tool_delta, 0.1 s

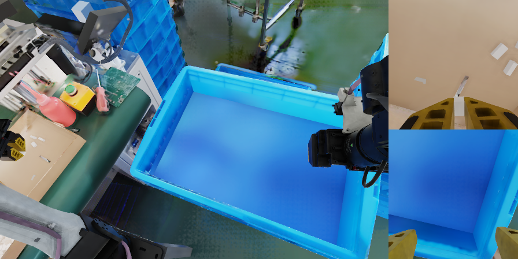R 213 467 166, 3 97 25, 99 0 -11, 69. L -553 494 233, 1 100 -2, 6 2 100, 8. Camera 744, -14 87 46, 99 16 0

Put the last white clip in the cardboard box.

R500500500500500500501 L523498527498501505496
